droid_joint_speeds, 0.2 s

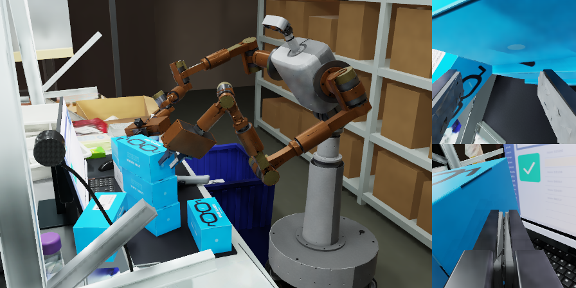R joints 17 82 21 -53 12 13 70, 746 160 746, 67 73 -12, 70 -67 -25, 0. L joints -6 81 -103 -90 -16 112 63, 680 402 741, 58 -33 -75, -81 -33 -48, 40. Camera 979 1677 1279, -32 -88 -34, -94 34 0

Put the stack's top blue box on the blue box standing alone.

[0.06, 0.11, -0.06, 0.26, 0.06, -0.13, -0.01, 0.99, -0.01, 0.02, 0.02, 0.02, 0.02, -0.02, -0.01, 0.52]
